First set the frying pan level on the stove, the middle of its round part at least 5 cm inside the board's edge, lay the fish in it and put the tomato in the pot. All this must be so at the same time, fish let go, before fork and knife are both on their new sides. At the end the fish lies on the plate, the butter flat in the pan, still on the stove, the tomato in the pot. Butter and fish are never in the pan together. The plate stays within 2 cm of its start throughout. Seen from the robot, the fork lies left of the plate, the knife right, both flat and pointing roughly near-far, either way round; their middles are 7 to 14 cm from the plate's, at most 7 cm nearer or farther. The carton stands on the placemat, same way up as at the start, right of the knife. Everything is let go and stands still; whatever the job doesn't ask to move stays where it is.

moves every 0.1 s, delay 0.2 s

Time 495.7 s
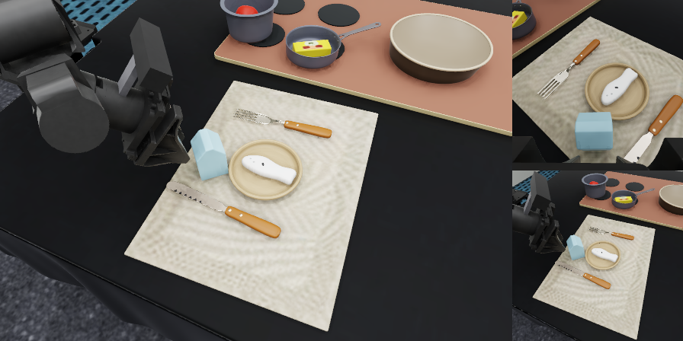C555 R472600329571566525533500406040

R499484503497498498500
R499484502497499497500
R499484501496499497500
R500485500496499497500
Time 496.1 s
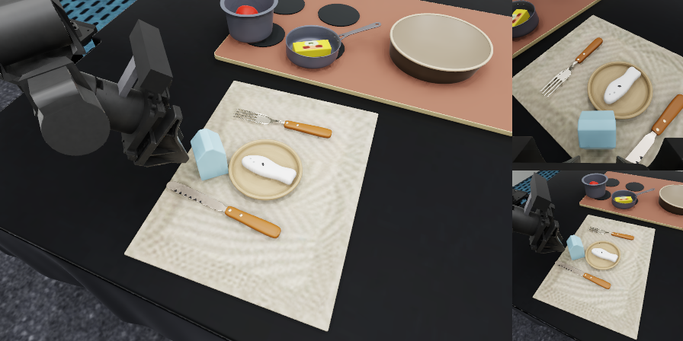C555 R471600330570566526534500406040

R502487497496500498500
R502494497497500498500
R502500497
R502501497
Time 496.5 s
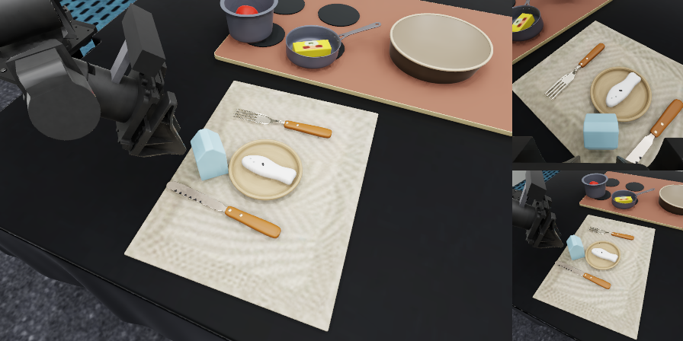C555 R471596331571566525535498406040

R501502498
hold
hold
hold
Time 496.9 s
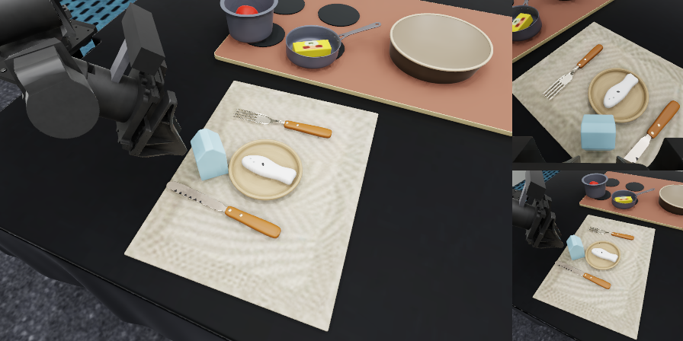C555 R471596330572565524535496406040

hold
hold
R499499500501500501534
R499499500501500501533
